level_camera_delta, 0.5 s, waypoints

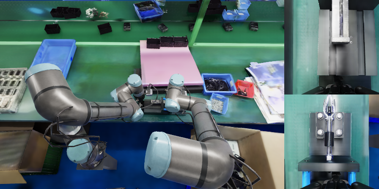R 179 955 449, -1 100 0, -1 0 -100, 0. L -6 999 482, 13 99 0, -1 0 -100, 0. Camera 1039, 0 87 49, 100 0 0

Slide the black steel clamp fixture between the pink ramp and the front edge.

R508498501500500499500 L507498502500500500501
